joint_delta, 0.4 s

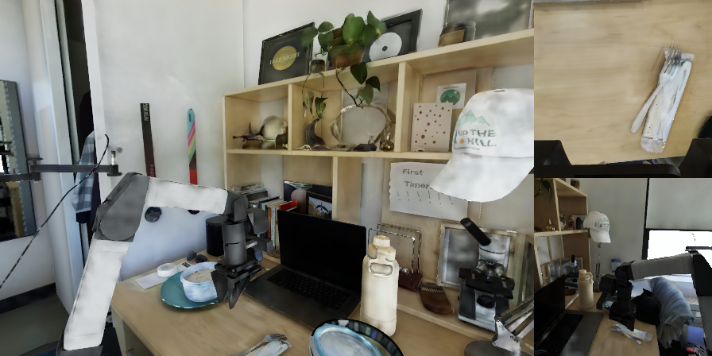R joints -3 109 93 -73 4 -10, 320 -37 125, 3 -7 -100, 12 -99 7, 40. Camera 9 -559 517, 65 75 -13, 76 -65 -1

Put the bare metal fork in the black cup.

R399648707466464682499
